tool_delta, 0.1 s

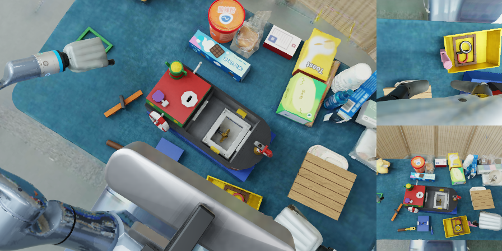R 233 873 -104, -3 100 -2, -87 -2 49, 34, tips -15 100 119, -28 131 136, -31 81 85, -49 78 81, -63 79 64. L -276 939 342, -7 99 -9, 96 9 26, 37, tips 18 96 122, 36 128 136, 29 80 71, 47 78 67, 63 84 55. Camera 1083, 0 99 17, 100 0 0

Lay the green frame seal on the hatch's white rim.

R483488493500502512508t500500500i500500500r500500500 L518491520500499487498t500500499i500500500
